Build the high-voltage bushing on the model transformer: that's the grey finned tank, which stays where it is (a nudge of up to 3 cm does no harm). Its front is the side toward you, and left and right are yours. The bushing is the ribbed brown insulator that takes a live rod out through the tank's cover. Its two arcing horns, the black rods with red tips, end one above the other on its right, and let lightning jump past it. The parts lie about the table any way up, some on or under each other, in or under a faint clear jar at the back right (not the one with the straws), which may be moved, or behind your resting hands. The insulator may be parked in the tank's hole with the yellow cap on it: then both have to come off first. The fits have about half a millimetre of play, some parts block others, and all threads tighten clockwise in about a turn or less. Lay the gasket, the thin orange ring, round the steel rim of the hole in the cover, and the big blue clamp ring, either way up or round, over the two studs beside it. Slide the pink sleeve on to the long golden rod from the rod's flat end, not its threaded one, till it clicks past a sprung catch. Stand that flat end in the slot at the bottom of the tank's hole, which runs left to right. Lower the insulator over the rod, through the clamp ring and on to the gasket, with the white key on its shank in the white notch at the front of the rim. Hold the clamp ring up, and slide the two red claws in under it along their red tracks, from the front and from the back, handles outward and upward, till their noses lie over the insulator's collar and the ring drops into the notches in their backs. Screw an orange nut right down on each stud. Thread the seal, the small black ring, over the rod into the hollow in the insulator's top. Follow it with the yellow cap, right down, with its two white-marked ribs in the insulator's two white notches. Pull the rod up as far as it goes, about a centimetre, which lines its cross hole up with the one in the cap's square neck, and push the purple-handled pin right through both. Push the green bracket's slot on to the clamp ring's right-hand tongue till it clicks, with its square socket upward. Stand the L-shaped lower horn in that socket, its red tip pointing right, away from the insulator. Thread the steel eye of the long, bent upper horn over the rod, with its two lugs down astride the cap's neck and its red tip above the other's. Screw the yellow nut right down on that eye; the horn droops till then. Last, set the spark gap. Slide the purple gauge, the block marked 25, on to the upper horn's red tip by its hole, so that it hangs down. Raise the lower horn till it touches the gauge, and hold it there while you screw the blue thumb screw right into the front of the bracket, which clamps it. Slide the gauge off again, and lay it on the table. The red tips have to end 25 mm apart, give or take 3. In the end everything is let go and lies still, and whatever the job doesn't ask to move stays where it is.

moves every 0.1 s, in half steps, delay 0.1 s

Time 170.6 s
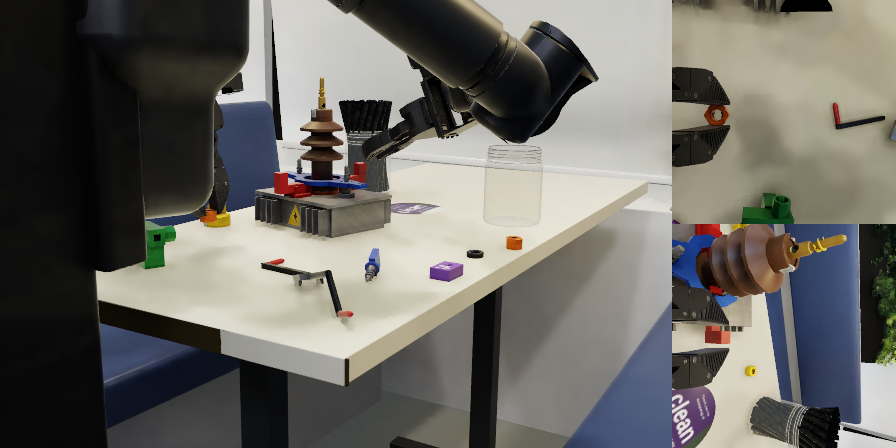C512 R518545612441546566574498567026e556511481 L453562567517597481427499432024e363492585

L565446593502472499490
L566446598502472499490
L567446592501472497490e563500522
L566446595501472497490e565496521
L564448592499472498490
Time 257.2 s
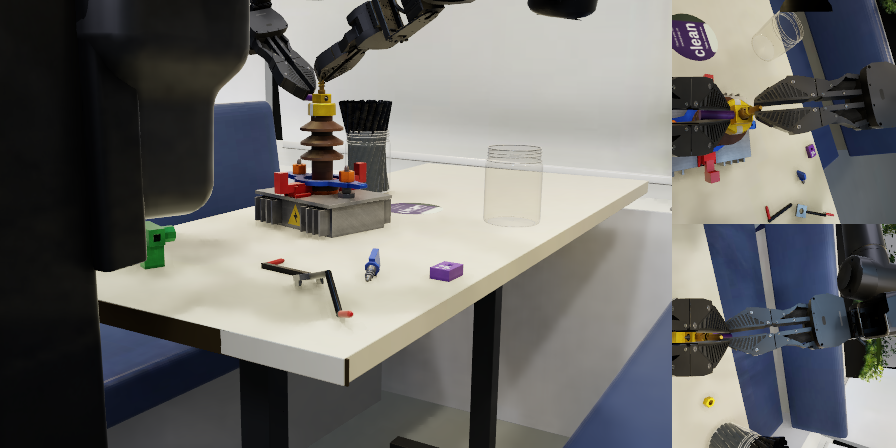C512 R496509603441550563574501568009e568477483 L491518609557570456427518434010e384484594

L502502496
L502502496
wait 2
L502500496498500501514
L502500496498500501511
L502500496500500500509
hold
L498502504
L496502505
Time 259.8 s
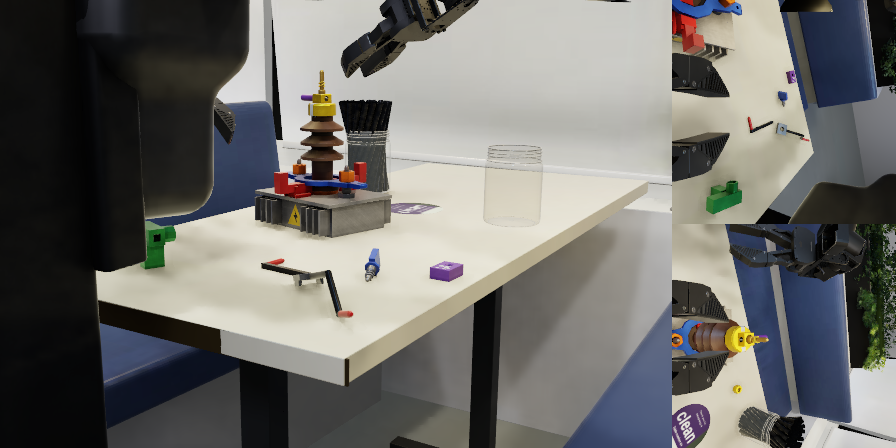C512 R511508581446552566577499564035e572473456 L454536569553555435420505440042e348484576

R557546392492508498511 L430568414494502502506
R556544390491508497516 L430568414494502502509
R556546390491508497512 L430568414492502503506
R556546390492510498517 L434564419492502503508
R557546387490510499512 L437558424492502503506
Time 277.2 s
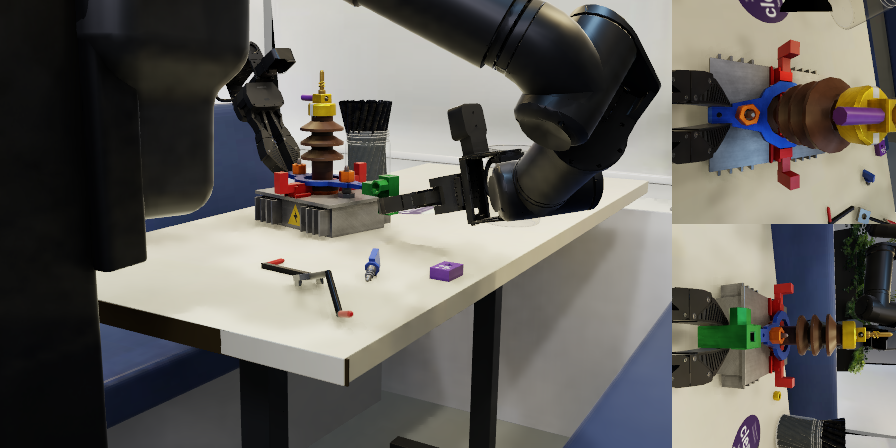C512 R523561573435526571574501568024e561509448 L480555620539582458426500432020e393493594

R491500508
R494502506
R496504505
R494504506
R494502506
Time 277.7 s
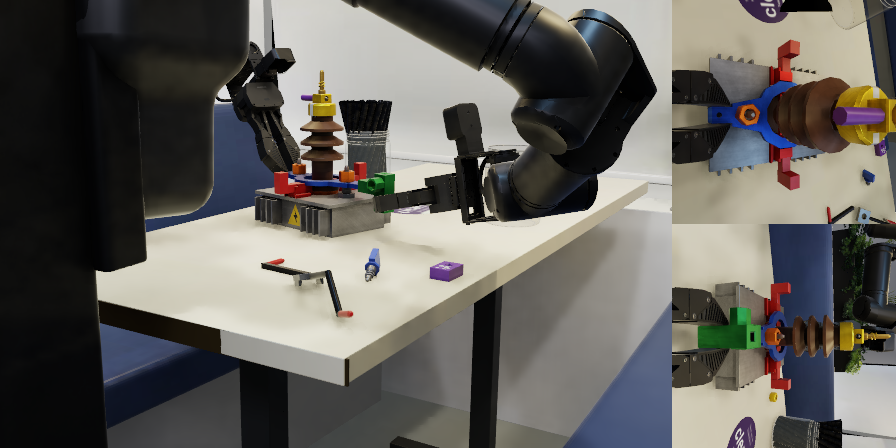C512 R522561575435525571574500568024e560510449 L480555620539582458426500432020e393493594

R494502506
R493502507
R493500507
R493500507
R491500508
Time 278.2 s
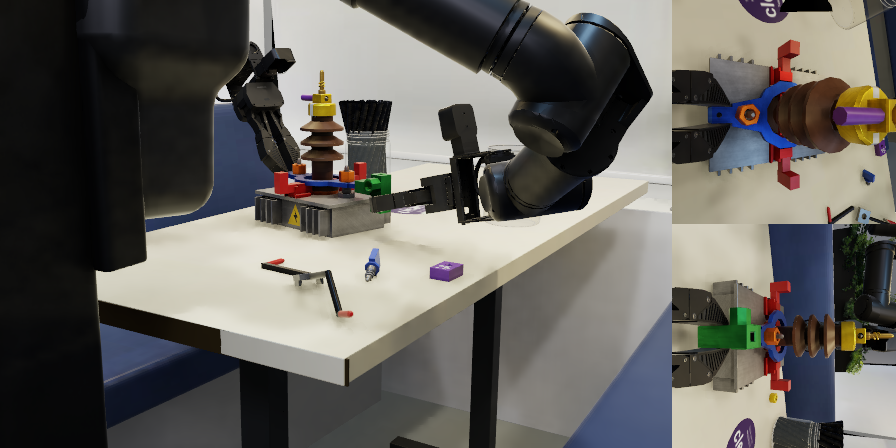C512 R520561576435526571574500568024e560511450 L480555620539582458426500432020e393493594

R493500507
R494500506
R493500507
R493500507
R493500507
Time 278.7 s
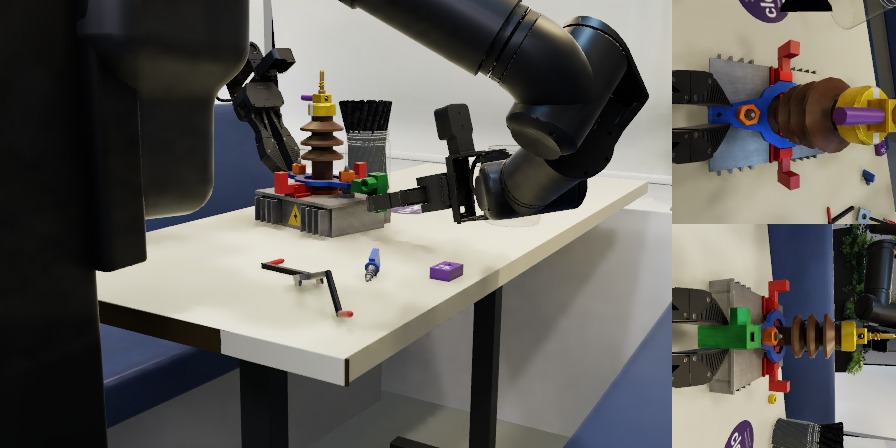C512 R519561578435526571574500568024e560511451 L480555620539582458426500432020e393493594

R491500508
R493500507
R493500507
R491500508
R493500507
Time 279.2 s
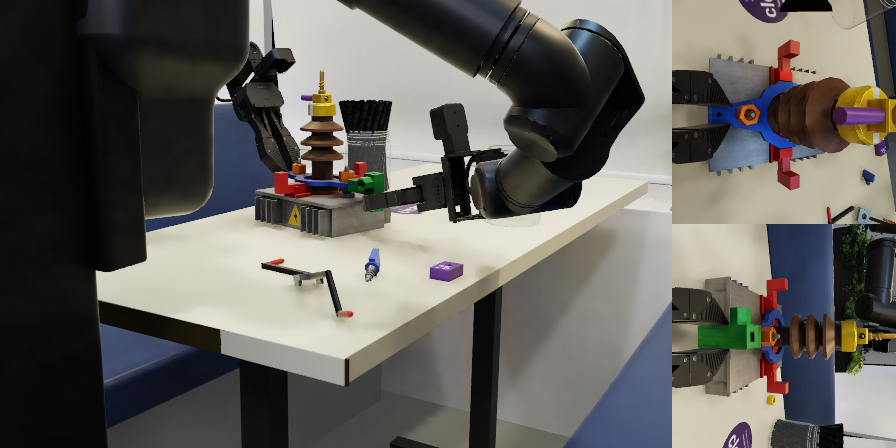C512 R517561579435526571574500568024e559512452 L480555620539582458426500432020e393493594

R496500505
R497500502
R500500500
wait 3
R500500500500500500514 L502502499500500500514
R500500500500500500510 L502502499500500500512
R500500500500500500508 L500502500500500500510
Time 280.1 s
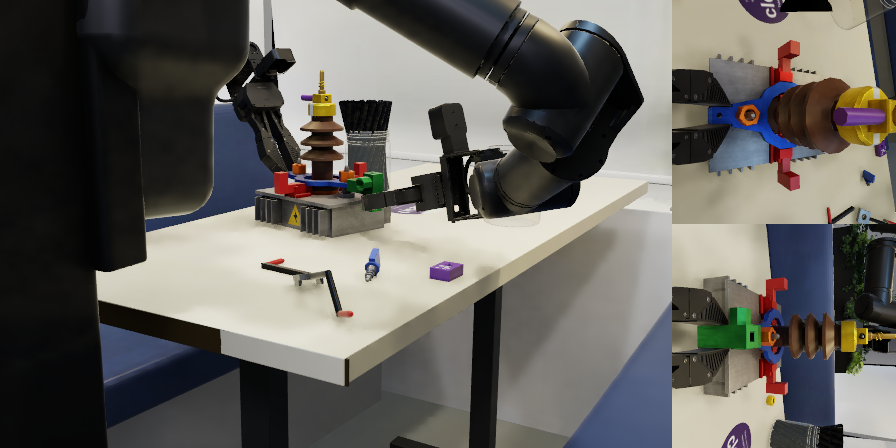C512 R517561580435526571574500568028e559512453 L480555620539582458426500432025e393493594

hold
hold
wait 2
R509498489 L494488506
R520494477 L489478509
R514482449491498489500 L477458516500498500500
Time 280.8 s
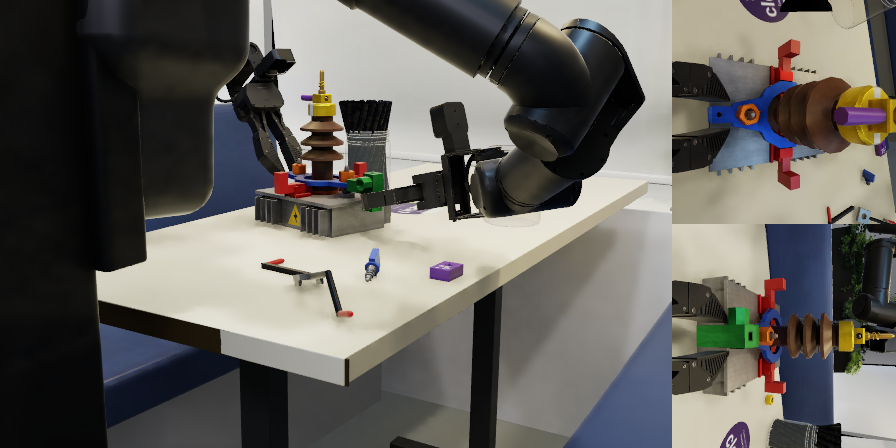C512 R518560579434525571574500568032e560510451 L480555620539582458426500432031e391493594

R502470431482498481500 L465444519501494497500
R467448419470494467506 L442444496499476491511
R435442411461492456506 L421450469496462486511
R421434418463490455508 L403460445494458487519
R448458448478492471505 L444478456496478493514
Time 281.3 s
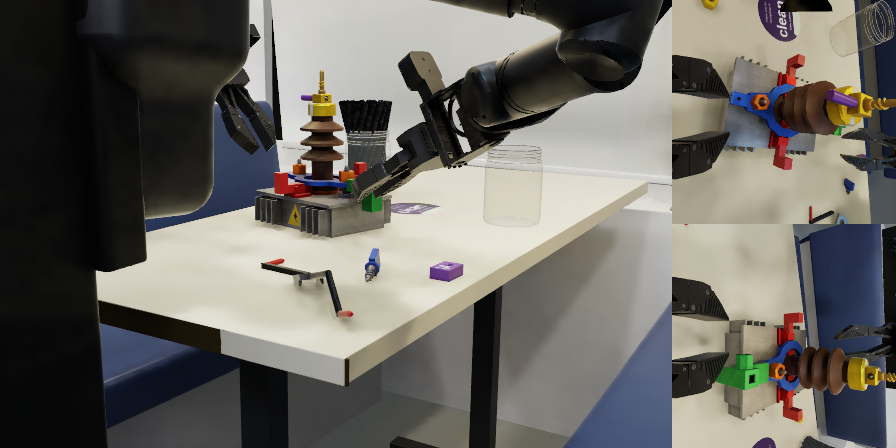C512 R512553560444558559572500569037e567491441 L466543620553578466443503418041e370487589

R453464459482494473500 L442480457496478493510
R473484463482498476500 L465484470497482492500
R444486449477490470500e503542590 L434480467498472494511
R439512428464494457500e488570672 L427468448494462487511
R414528415458488451507e473546733 L398464445492454488518
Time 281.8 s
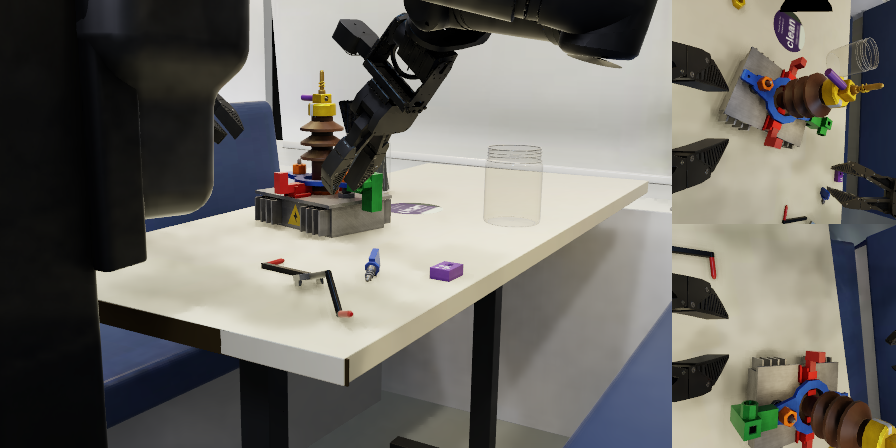C512 R502550547460582541571499571041e569489452 L453536611566571478465504407057e346479574

R414548408456482445507e462476752 L404466437494456487514
R420570395449480438509e442436758 L411470439495458489518
R425586382443478430506e412422764 L419472444492462488512e462408364
R459580395450482433505e406426722 L445480458493474490510e484432405
R492568416460486440500e411438668 L462494472495482496506
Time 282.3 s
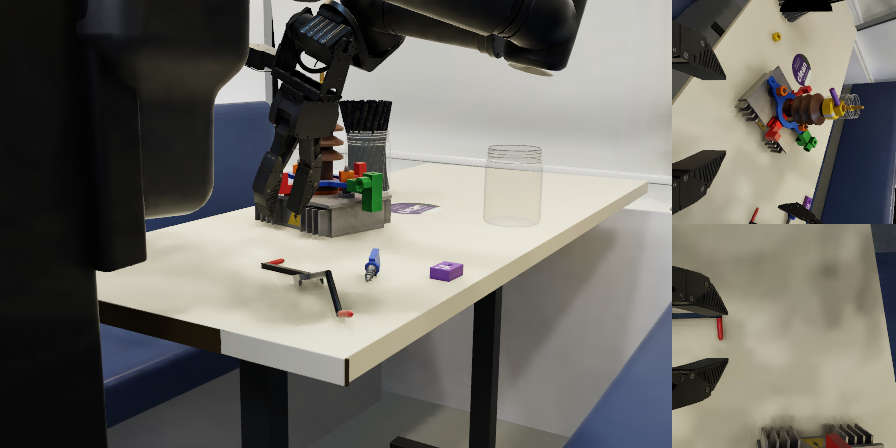C512 R481559531480597514566503575050e562491489 L431527599578562503502502400080e327459541

R512540461481492465500e448464581 L486496486496492498500
R508512494497498488500 L494498494
R504502502
hold
hold
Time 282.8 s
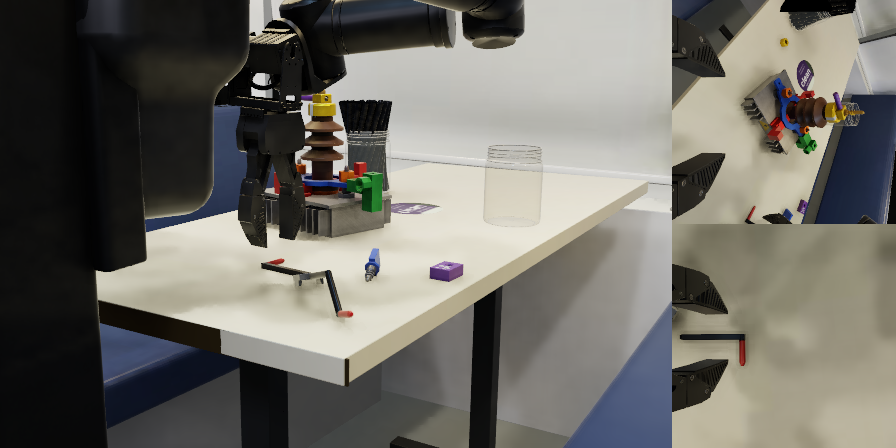C512 R481566523500600501563499578052e552484508 L427527596579562506507500400084e326454534

hold
R501506502500502500492
R503512501500502500492
R503524498498502501476
R503534498498502501480
R502540496498500501482
R501540494498500501491
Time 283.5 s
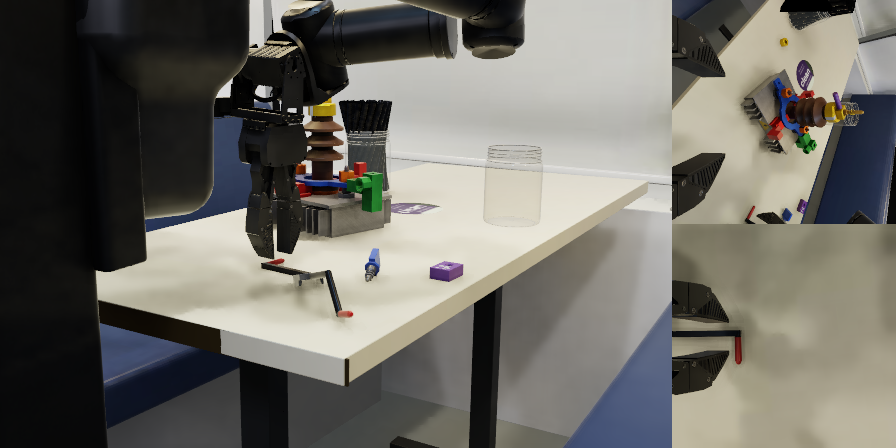C512 R482571524500600502563498578030e552487507 L427527596579562506507500400084e326454534

R500524493497502499495
R500508493
R500500500500500500475
R501500502500500500476
R500500500500500500484
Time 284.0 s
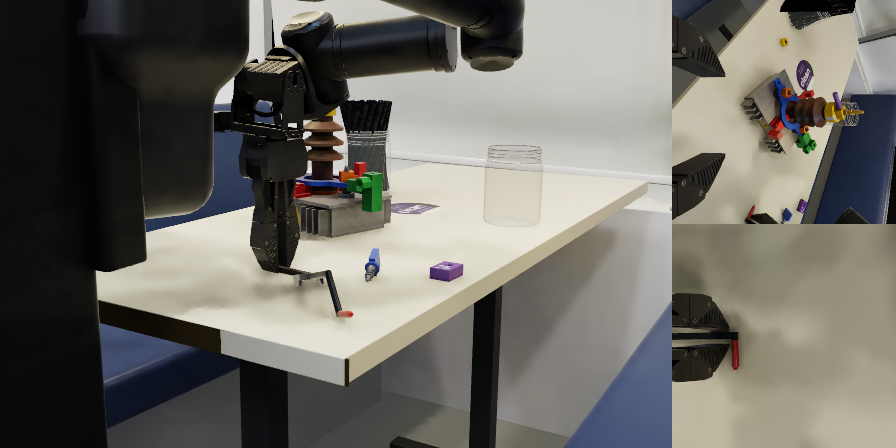C512 R482575524500600501564499577012e552490506 L427527596579561506507500400084e326454534

R500500500500500500493
R500500500500500500493
R500500500500500500493
R500486500
R501474502
R520464533510506501493
R537460562518512502493
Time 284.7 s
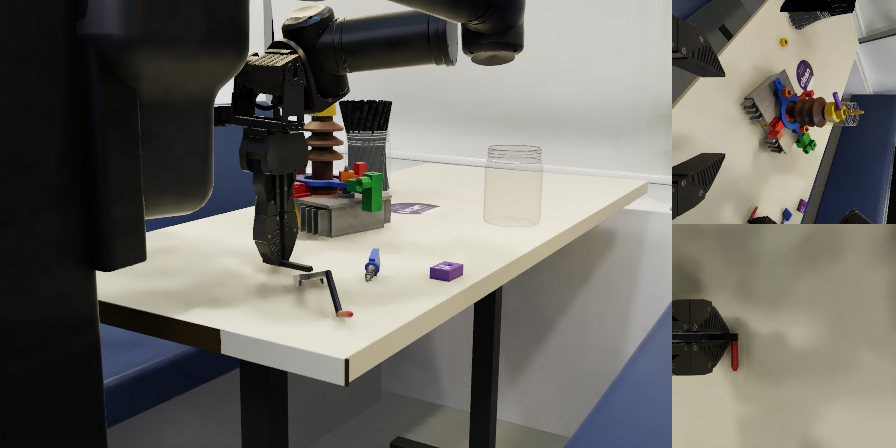C512 R483572524500600501564499577008e553488506 L427527596579561506507500400084e326454534

R550456582530524502493
R555456589540530502493
R550454575544534501493
R543454560547536502493
R533454550547536502493
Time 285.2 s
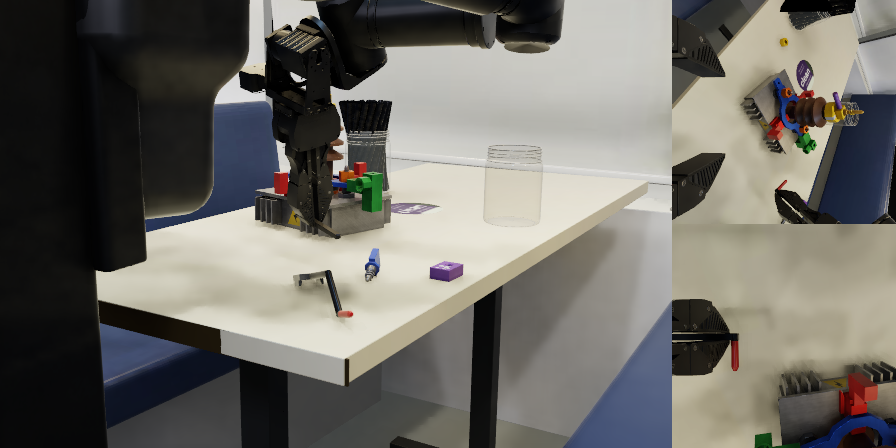C512 R495561545504594533580477555008e561486494 L427527596579561506507500400084e326454534

R533454545545536503493
R530456545545534503493
R533458545545536503493
R531460542545536503493e499532474
R530458540545534503493e492538484
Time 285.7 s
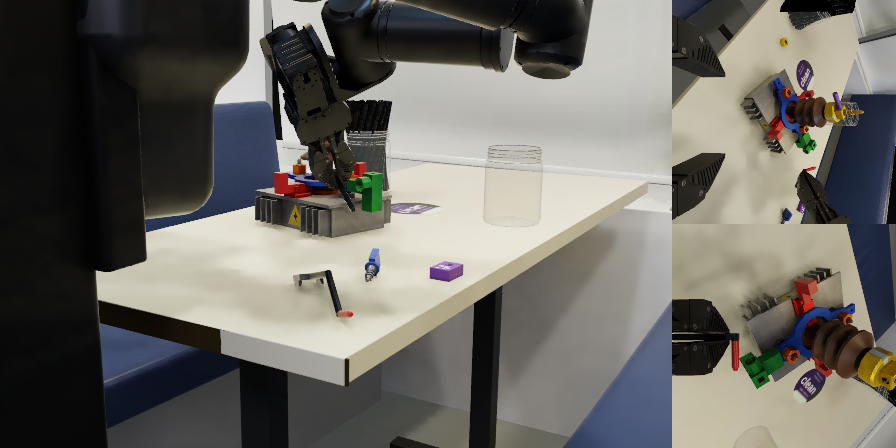C512 R505548560520571567592463512008e564494482 L427527596579561506507500400084e326454534

R526462535544534504493
R525464534546532508493
R508484516523520502493
R511488509520526501493e362702412
R522468522538538506492e358668432
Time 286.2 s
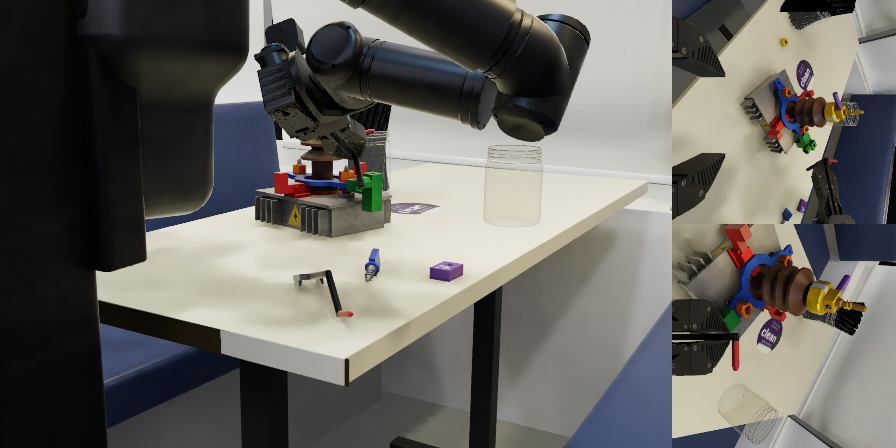C512 R510537569537544582591465478008e557512475 L427527596579561506507500400084e326454534

R532466522547548509492e376618451
R527474518544542509492
R516470523544536504492
R513466527543534503492e412544513
R508486523536528503493e408542504
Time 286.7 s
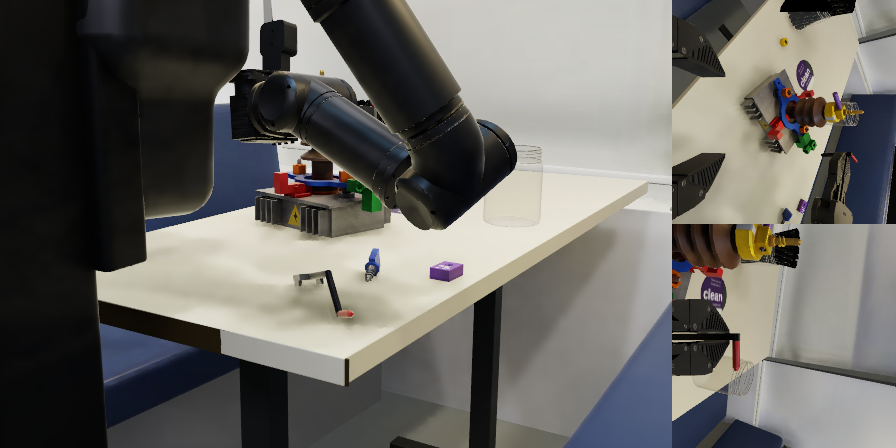C512 R518525576565511575576487436008e533535469 L427527596579561506507500400084e326454534

R511512517528524505492
R507534510514514503492
R499542503e456516474
R499528498e467514472
R501518494
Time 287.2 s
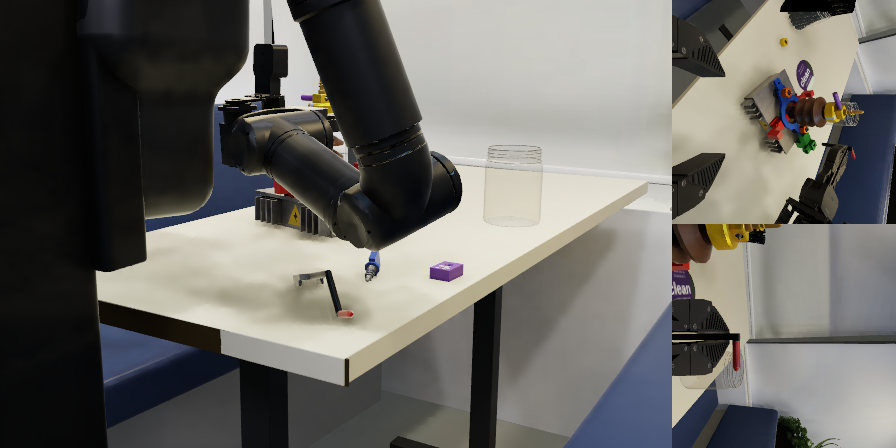C512 R519528579574500567567500426008e519542468 L427527596579561506507500400084e326454534

hold
hold
hold
R500504500
R499508498
R499508498e471510481
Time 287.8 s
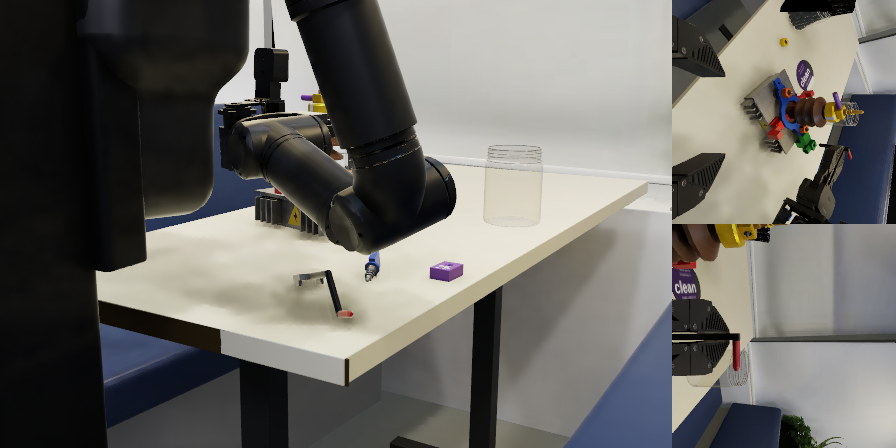C512 R519529579575500567567501425008e516542466 L427527596579561506507500400084e326454534

R496510498e463510477
R498518494
R498512497
R499508498
R499510498e475506488
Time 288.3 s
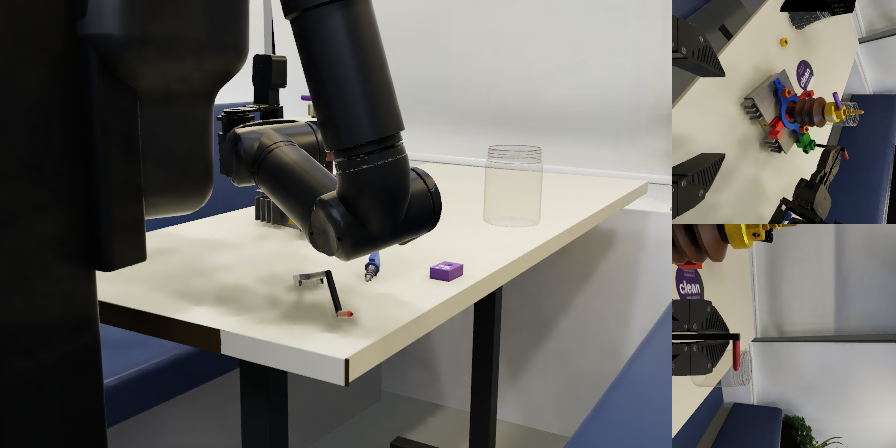C512 R519531578575500567567501425008e512544463 L427527596579561506507500400084e326454534

R499510498499502498492e472506487
R501514497
R500512500
R502508499
R502508499
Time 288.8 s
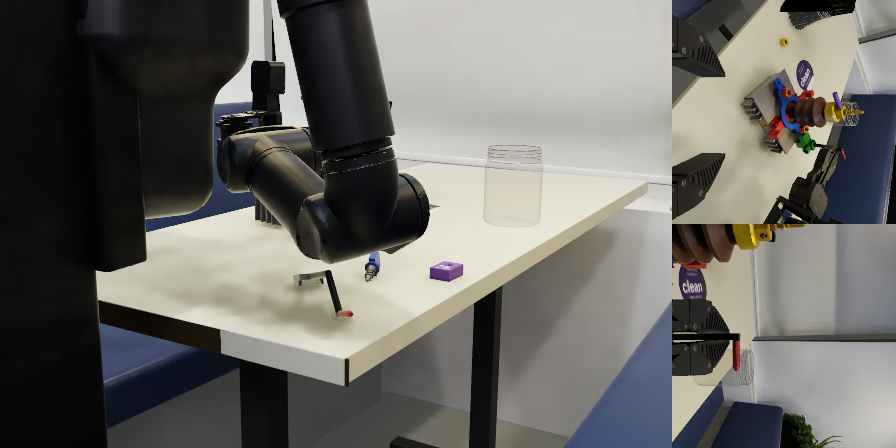C512 R518533578575500566566500425008e509544462 L427527596579561506507500400084e326454534

R500510500
R500510500e489502491
R499510498e488502489
R501514497
R500510500
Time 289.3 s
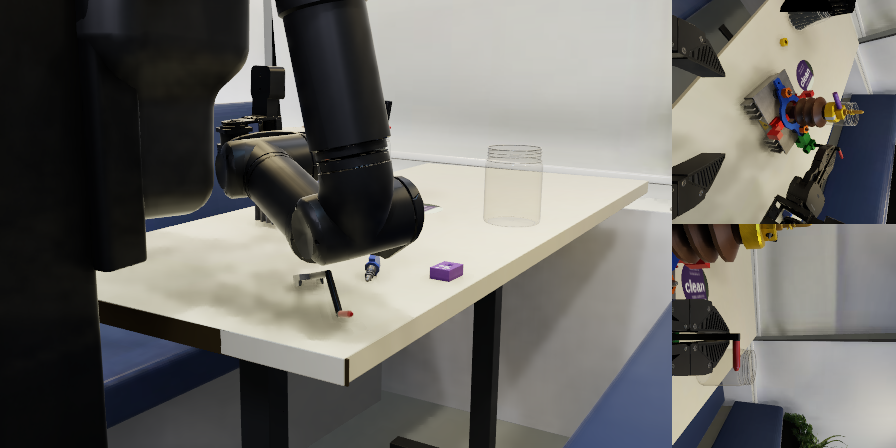C512 R518535578575500566566500425008e507545461 L427527596579561506507500400084e326454534

R500510500
R500510500
R500508500
R500510500
R500512500
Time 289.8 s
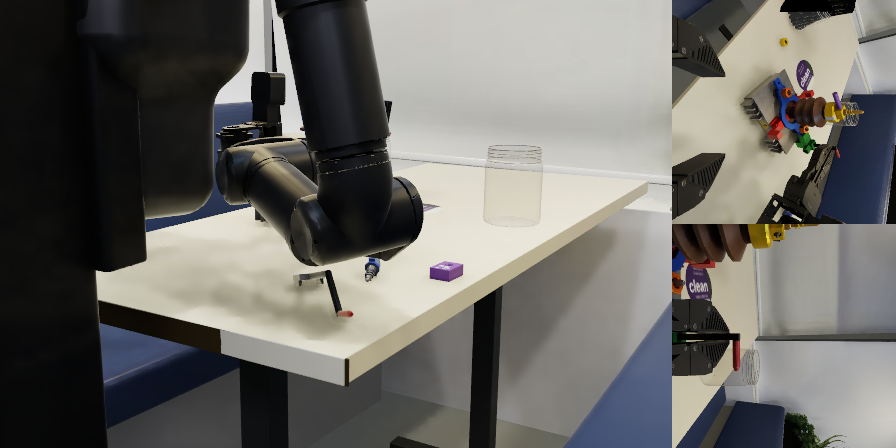C512 R519537578575500566566500425008e507545460 L427527596579561506507500400084e326454534

R499510498
R499508498
R499512498
R500510500
R500510500
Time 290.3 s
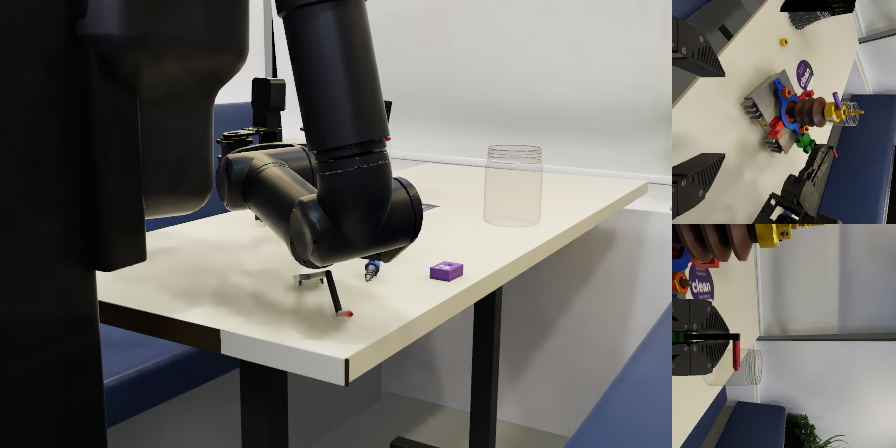C512 R519539578575500566566500425008e507545460 L427527596579561506507500400084e326454534

R500512500
R500512500
R499512498
R499514498
R499512498
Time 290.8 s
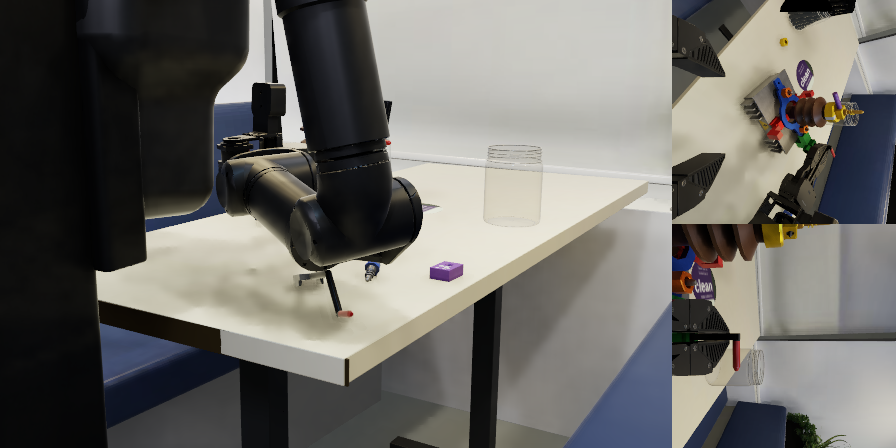C512 R519541578575500566566500425008e507545460 L427527596579561506507500400084e326454534

R500512500
R500512500
R500510500
R499510498
R499512498
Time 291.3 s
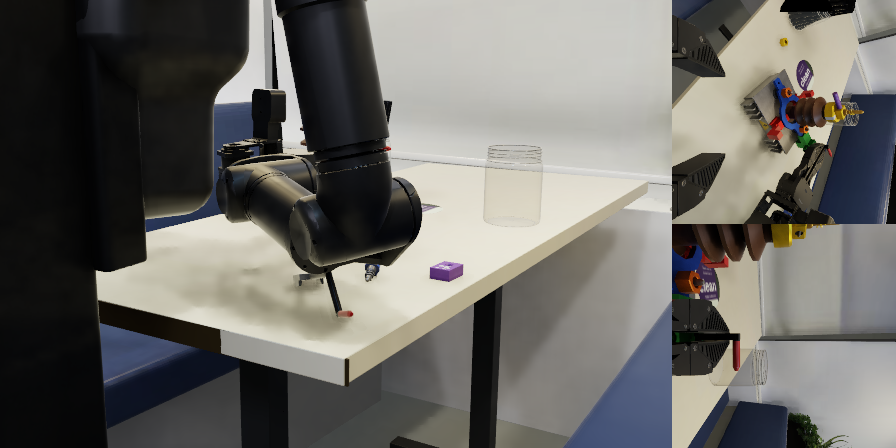C512 R519543578575500566566500425008e506545460 L427527596579561506507500400084e326454534

R499512498
R500506500
hold
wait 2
R500502500500500500514
R500500500500500500510
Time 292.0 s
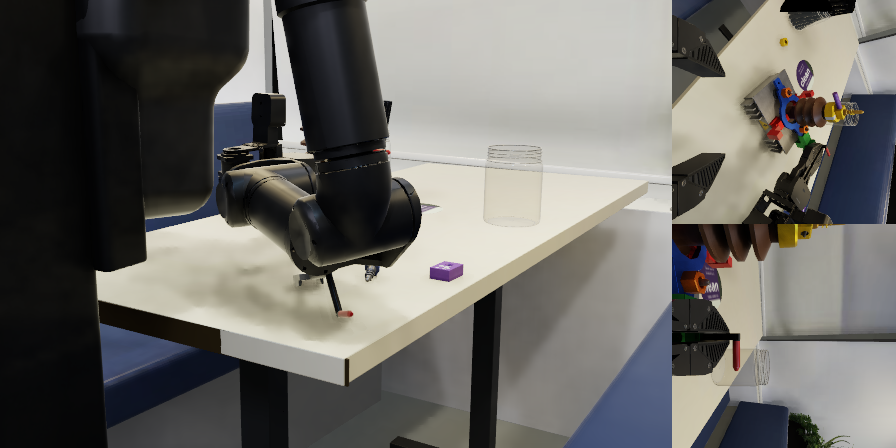C512 R519545578575500566566500425008e506545460 L427527596579561506507500400084e326454534

R500500500500500500508
hold
hold
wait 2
R491500489
R479500480
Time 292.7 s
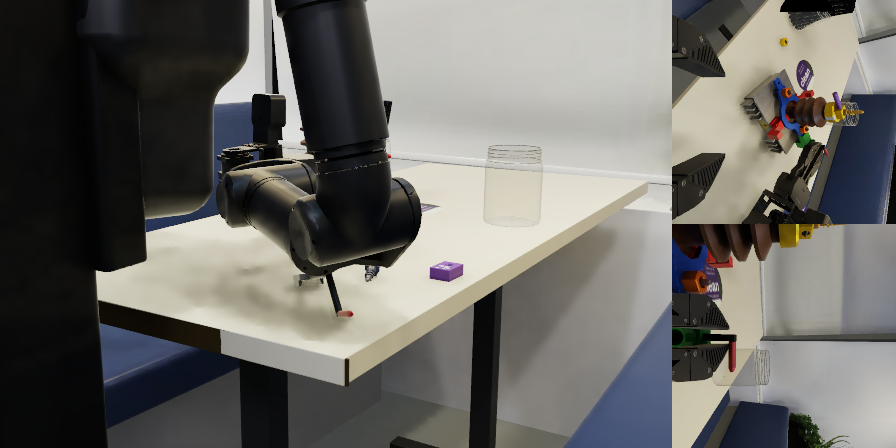C512 R518545578575500566566500425016e507545459 L427527596579561506507500400084e326454534

R469500461498492501500
R465500444497486502500
R485498414491468504500e558474372
R503498394486450504500e609436333
R520498376484446506507
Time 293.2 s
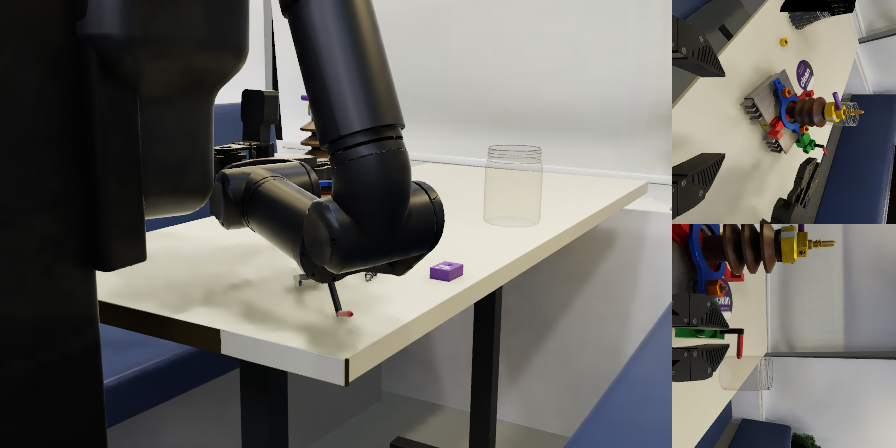C512 R513544565562504578578499438016e515539444 L427527596579561506507500400084e326454534

R520494376484444506507
R518492380485444503508
R518494380484444501505
R509502381482446502506
R501510379484448501505
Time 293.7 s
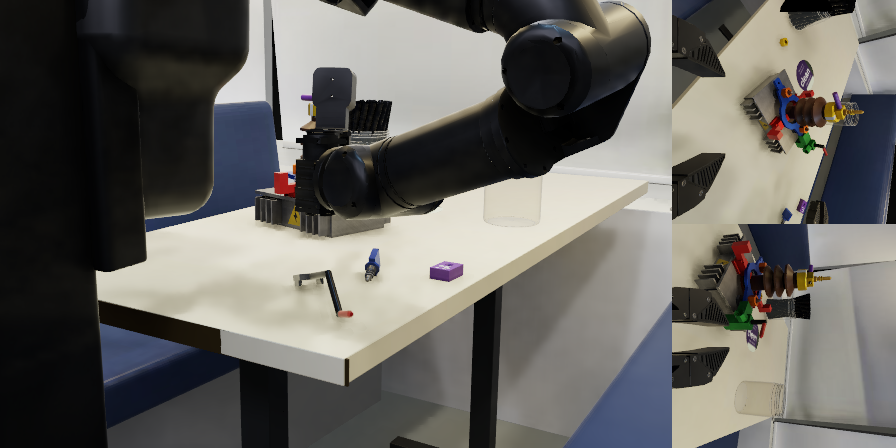C512 R517543538522515596597499477024e552502417 L427527596579561506507500400084e326454534

R486524379484454501508
R476536379484458498506
R460540387487468499509
R455546393490474499506
R446548399493478500509
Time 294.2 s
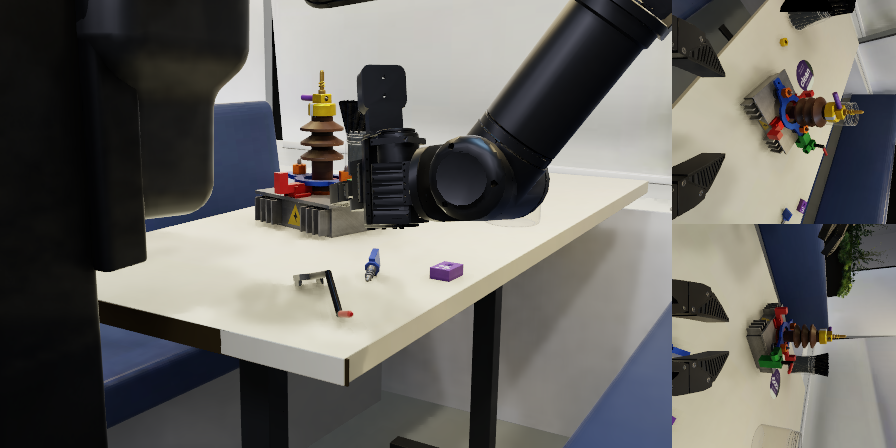C512 R510547507482525595598500519035e565472425 L427527596579561506507500400084e326454534

R446552401493480500507
R460566426494488502510
R474582450496492501507
R489568476497496499506
R497546492
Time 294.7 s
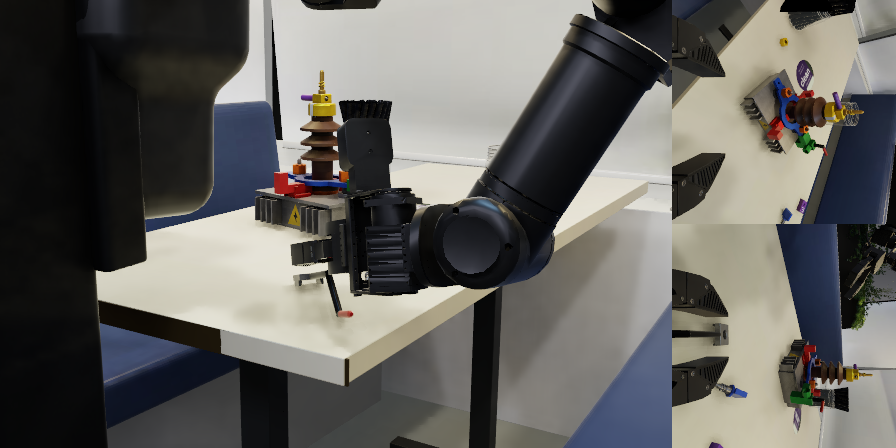C512 R500562489469529591595502531047e560481419 L427527596579561506507500400084e326454534

R504520502
R503506501
R501500502
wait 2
R499502506502500499494
R498504508502500499494
